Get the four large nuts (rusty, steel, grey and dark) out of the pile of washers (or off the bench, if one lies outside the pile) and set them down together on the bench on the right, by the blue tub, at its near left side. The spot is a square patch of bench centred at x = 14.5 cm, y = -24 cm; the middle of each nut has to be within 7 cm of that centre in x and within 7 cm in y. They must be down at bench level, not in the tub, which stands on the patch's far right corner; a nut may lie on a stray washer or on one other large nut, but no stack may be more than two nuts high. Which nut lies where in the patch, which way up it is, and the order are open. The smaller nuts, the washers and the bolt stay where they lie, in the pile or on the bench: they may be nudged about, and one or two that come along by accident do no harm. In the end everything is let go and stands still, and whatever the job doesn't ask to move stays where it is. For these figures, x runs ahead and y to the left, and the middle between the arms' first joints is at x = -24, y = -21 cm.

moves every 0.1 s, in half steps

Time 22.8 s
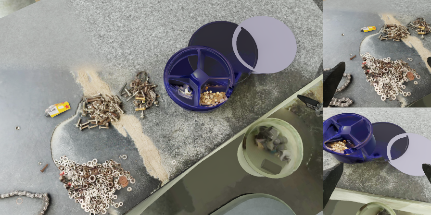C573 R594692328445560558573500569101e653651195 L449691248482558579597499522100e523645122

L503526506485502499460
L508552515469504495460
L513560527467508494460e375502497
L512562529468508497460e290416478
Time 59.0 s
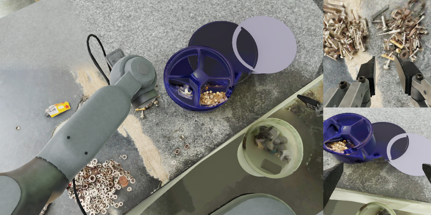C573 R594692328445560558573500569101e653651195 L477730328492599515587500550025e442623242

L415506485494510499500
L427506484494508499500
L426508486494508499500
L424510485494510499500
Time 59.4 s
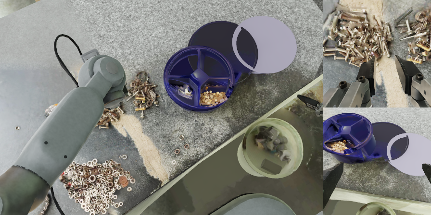C573 R594692328445560558573500569101e653651195 L464731326495599511591500542025e439620238

L424508485496506500500
L426510486494506499500
L426514486494510499500e500422530
L422512486495508502500
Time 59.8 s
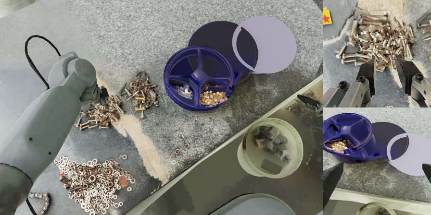C573 R594692328445560558573500569101e653651195 L452733324499600508593498536025e438612240

L414512482493508505500
L423516482492510503500e536424560
L430514483494508503500e540442557
L432508487495506506500
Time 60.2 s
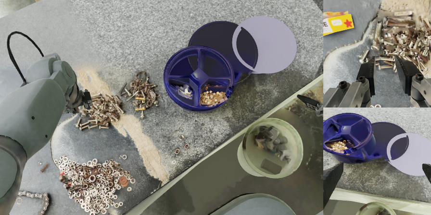C573 R594692328445560558573500569101e653651195 L440736321500600504595498530025e444599250

L447510488495506504500
L463512492496506503500
L471512491496504503500e525492529
L475508491496504503500e525494526
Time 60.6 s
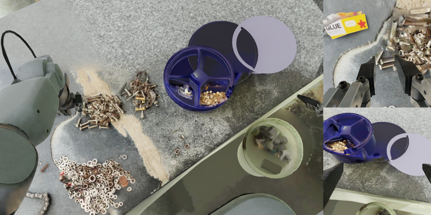C573 R594692328445560558573500569101e653651195 L435738320500600502596499527025e448597255

L476506494
L477506497497502501500
L484508496
L483510493497502501500
